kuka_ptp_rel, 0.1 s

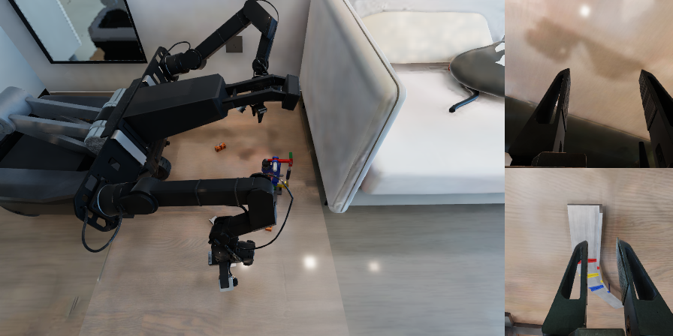R joints -18 96 -23 -55 22 76, 186 -386 70, -1 10 -100, -99 -16 -1, 22. L joints -31 70 -41 -8 28 140, 269 249 190, 0 0 -100, -50 87 0, 50. Camera 287 -663 980, -2 61 -79, 100 5 1

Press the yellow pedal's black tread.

END
